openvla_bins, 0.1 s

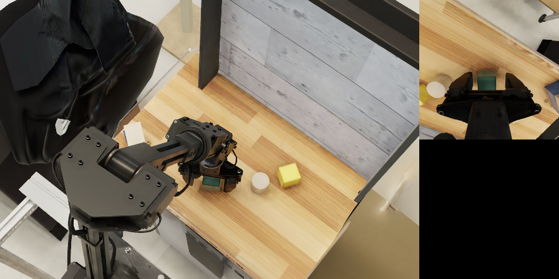R -1 67 891, -2 42 91, -99 -16 5, 51. Camera 882, 0 -39 -92

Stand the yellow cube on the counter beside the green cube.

130 128 124 127 132 142 255
